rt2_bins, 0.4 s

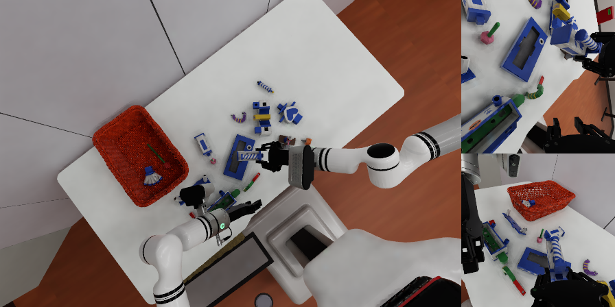R 372 -29 120, 51 47 -72, 79 -58 17, 32. L 270 82 115, -25 -63 -73, -30 -67 68, 33. Camera 381 80 825, 8 -6 -100, -61 -79 0

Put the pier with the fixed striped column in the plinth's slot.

0 132 132 128 93 104 171 255 128 128 128 128 128 128 118
